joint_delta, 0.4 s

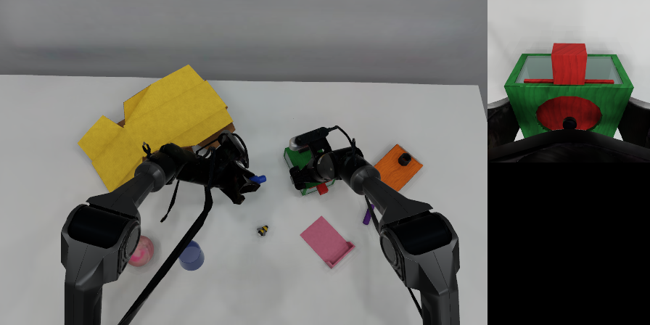R joints 14 139 -91 4 29 -7, 482 -127 29, 31 13 -94, -40 92 0, 83. L joints -17 134 -85 -67 48 91, 421 24 105, 11 -75 -66, 87 39 -30, 24. Camera 37 43 1065, 41 0 -91, 2 -100 1

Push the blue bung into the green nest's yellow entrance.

R458477527668524135459 L497498502498498501476
